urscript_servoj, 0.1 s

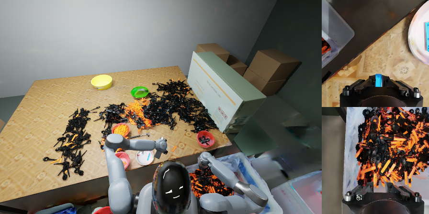R joints -28 28 -27 103 149 18 77, 368 -339 5, 3 -10 -99, -94 -34 1, 24. L joints -27 -63 82 -98 42 -26 53, 483 15 81, 27 -12 -96, 39 92 0, 13. Camera -109 45 1310, 70 2 -71, 7 -100 3
servoj([-0.4832, 0.4847, -0.4776, 1.8005, 2.6059, 0.3088, 1.3432]) # right
rq_move(196) # right
servoj([-0.4680, -1.0942, 1.4236, -1.7153, 0.7301, -0.4540, 0.9301]) # left
rq_move(222) # left

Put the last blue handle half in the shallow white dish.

rq_move(195) # right
servoj([-0.4713, -1.0124, 1.4391, -1.7781, 0.7470, -0.4319, 0.9324]) # left
rq_move(255) # left
